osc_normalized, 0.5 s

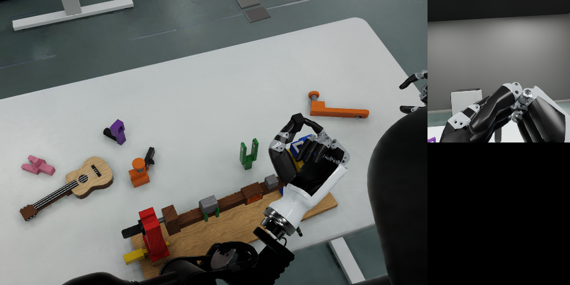R 442 -318 204, 43 90 -7, 89 -41 20, 39, tips -46 120 180, -50 179 197, -52 124 145, -72 130 134, -91 136 124. L 391 -77 274, 95 1 30, 4 -100 -7, 16, tips 52 116 185, 55 169 196, 55 125 144, 76 130 135, 96 133 126. Camera -14 172 858, 56 -15 -82, -26 -97 0

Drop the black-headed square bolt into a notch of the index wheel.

[0.000, 0.000, 0.000, 0.000, 0.000, 0.000, 0.06, 0.000, 0.000, 0.000, 0.000, 0.000, 0.000, 0.000, 0.000, 0.000, 0.000, 0.000, 0.000, 0.000, 0.000, 0.000, -0.006, -0.057, -0.013, -0.082, 0.084, 0.002, 1.00, 0.000, 0.000, 0.000, 0.000, 0.000, 0.000, 0.000, 0.000, 0.000, 0.000, 0.000, 0.000, 0.000, 0.000, 0.000]
